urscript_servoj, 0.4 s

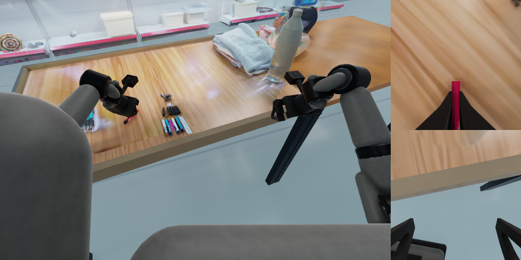R joints -11 28 5 -119 53 89 19, 553 -246 74, 50 9 -86, 18 -98 1, 89. L joints -28 37 -15 -86 26 59 -23, 634 295 16, 50 -19 -84, -35 -94 0, 7. Torso joints 486. Base. Camera 64 61 504, 70 0 -72, 0 -100 0
servoj([-0.1981, 0.4898, 0.0852, -2.0696, 0.9317, 1.5591, 0.3377]) # right
rq_move(3) # right
servoj([-0.4912, 0.6474, -0.2628, -1.4963, 0.4619, 1.0247, -0.3974]) # left
rq_move(235) # left
set_torso([0.486])
set_base([0.000, 0.000, 0.0000])

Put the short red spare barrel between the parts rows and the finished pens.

servoj([-0.4912, 0.6410, -0.2629, -1.4903, 0.4594, 1.0213, -0.3979]) # left
rq_move(202) # left
set_base([0.000, 0.000, 0.0005])
